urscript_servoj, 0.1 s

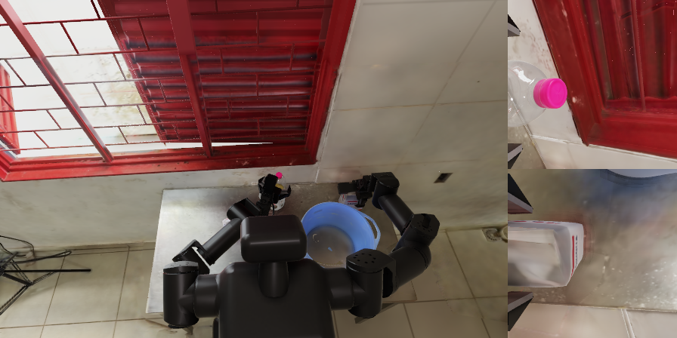R joints -46 -56 64 -66 13 3 54, 513 -450 113, 25 4 -97, 97 4 25, 85. L joints -26 10 -52 -86 34 23 27, 558 -82 203, 85 -39 -35, -42 -91 0, 107. Camera -173 47 1392, 56 -2 -83, -5 -100 -1
servoj([-0.8005, -0.9827, 1.1157, -1.1466, 0.2307, 0.0603, 0.9411]) # right
rq_move(52) # right
servoj([-0.4593, 0.1819, -0.9117, -1.5031, 0.5964, 0.3940, 0.4762]) # left
rq_move(0) # left

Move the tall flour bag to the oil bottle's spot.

servoj([-0.8021, -0.9763, 1.1167, -1.1366, 0.2321, 0.0573, 0.9383]) # right
rq_move(53) # right
servoj([-0.4817, 0.1896, -0.9410, -1.4898, 0.6293, 0.3718, 0.4911]) # left
